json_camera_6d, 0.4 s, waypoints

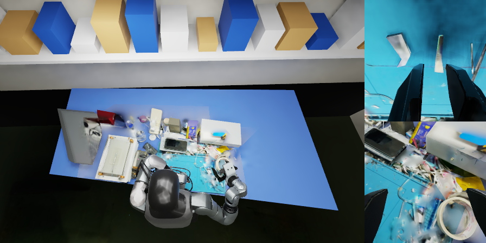R 207 243 940, -39 -44 81, 90 -36 23, 82. L 2 351 1086, 2 27 96, -98 -17 7, 22. Camera 1157, 2 -41 -91
{"right": {"position": [0.207, 0.243, 0.940], "rotation": [-0.191, -0.824, -0.533, 0.903, -0.360, 0.234], "gripper": 0.082}, "left": {"position": [0.002, 0.351, 1.086], "rotation": [-0.181, 0.949, -0.259, -0.983, -0.169, 0.069], "gripper": 0.022}}

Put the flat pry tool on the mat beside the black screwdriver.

{"right": {"position": [0.207, 0.243, 0.940], "rotation": [-0.191, -0.824, -0.533, 0.903, -0.361, 0.234], "gripper": 0.082}, "left": {"position": [-0.128, 0.298, 1.020], "rotation": [-0.145, 0.957, -0.250, -0.989, -0.138, 0.044], "gripper": 0.023}}
